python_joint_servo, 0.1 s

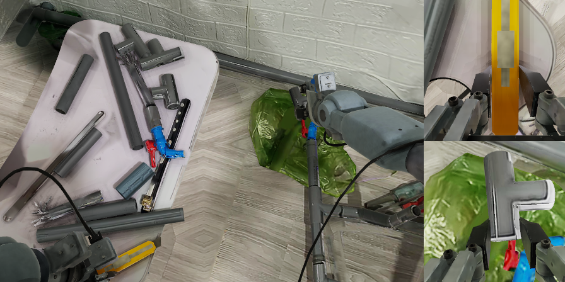R joints -5 62 -74 42 103 -19 9, 652 -282 70, 47 5 -88, 9 -100 -1, 29. L joints 113 30 -28 -131 -65 16 -2, 247 218 277, 13 -31 -94, -92 -39 0, 27. Camera 105 31 1196, 39 -4 -92, -11 -99 0
right.servo_j([-0.091, 1.087, -1.294, 0.732, 1.795, -0.327, 0.149])
right.gripper.move(0.029)
left.servo_j([1.974, 0.531, -0.489, -2.284, -1.131, 0.285, -0.043])
left.gripper.move(0.027)

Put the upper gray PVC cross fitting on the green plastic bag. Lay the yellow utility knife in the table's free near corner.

right.servo_j([-0.121, 1.133, -1.301, 0.644, 1.788, -0.316, 0.109])
right.gripper.move(0.000)
left.gripper.move(0.000)
